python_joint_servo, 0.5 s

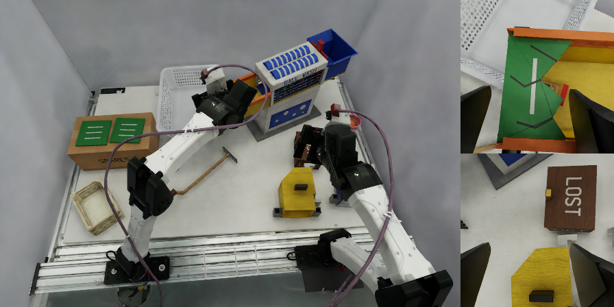R joints 11 52 50 -32 9 20, 285 -262 216, 84 0 -54, -12 -97 -20, 84. L joints -45 123 127 -54 -55 -50, 449 28 243, 84 32 -44, 39 -92 8, 82. Camera -141 10 932, 51 -3 -86, -7 -100 -1
right.servo_j([0.200, 0.900, 0.877, -0.554, 0.158, 0.346])
right.gripper.move(0.084)
left.servo_j([-0.794, 2.155, 2.212, -0.938, -0.964, -0.872])
left.gripper.move(0.082)

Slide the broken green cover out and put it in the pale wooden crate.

left.servo_j([-0.794, 2.114, 2.207, -0.888, -0.938, -0.841])
left.gripper.move(0.083)
